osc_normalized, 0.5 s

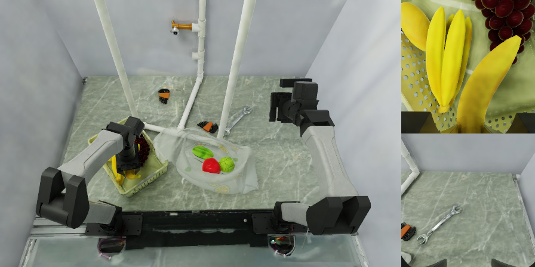R 337 -303 233, 75 1 -66, 2 -100 1, 65. L 170 257 79, 5 16 -99, 21 -97 -14, 30. Camera -177 18 953, 52 -3 -86, -2 -100 3

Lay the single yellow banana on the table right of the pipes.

[0.000, 0.000, 0.000, 0.000, 0.000, 0.000, -0.78, 0.215, -0.129, 0.311, -0.157, -0.186, -0.085, 0.48]
